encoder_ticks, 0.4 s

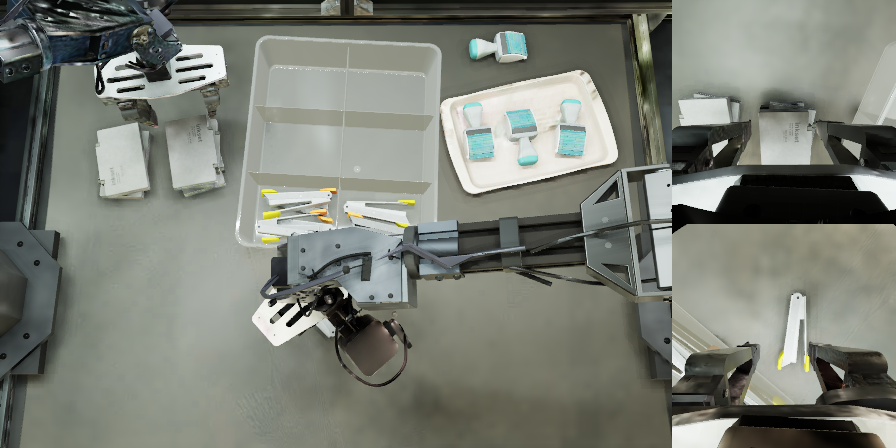R joints 0 35 -16 -2 72 -131, 4 34 51, 0 -1 -100, -68 73 -1, 45. L joints 42 6 26 2 58 -58, 238 216 66, 2 0 -100, 20 -98 1, 64. Camera -120 -1 850, 26 2 -97, 1 -100 -1
2053,2447,1871,2025,2864,562,45,2526,2111,2342,2072,2706,1392,64

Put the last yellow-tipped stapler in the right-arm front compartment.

2068,2489,1868,2024,2821,580,46,2526,2111,2342,2072,2706,1392,65
